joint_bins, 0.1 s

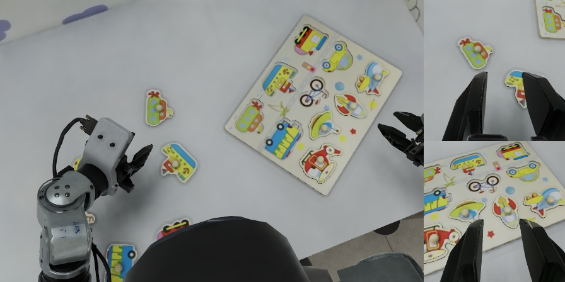R joints 15 -30 -51 -16 18 34 66, 186 -338 106, 80 25 -55, 26 -96 -6, 30. L joints -32 31 -6 -37 -3 79 -51, 286 67 105, 45 -64 -62, -80 -60 3, 31. Camera 107 3 712, 23 -8 -97, -32 -95 0

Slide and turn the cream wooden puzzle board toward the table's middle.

123 124 134 139 122 126 125 33 113 117 112 157 129 110 130 46
